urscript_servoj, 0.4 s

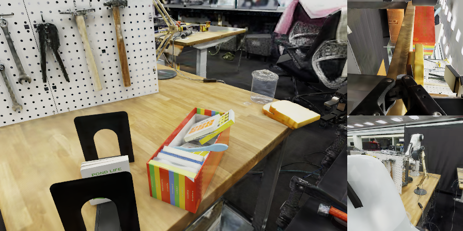R joints -49 73 -24 -89 58 66 -89, 282 -267 36, 34 94 -9, 3 9 100, 50. Camera 125 516 393, 66 -57 -49, -67 -74 -3
servoj([-0.8574, 1.2763, -0.4186, -1.5617, 1.0147, 1.1541, -1.5556])
rq_move(110)

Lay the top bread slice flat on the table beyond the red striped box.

servoj([-0.8189, 1.2829, -0.3902, -1.5863, 1.0265, 1.1702, -1.5605])
rq_move(109)
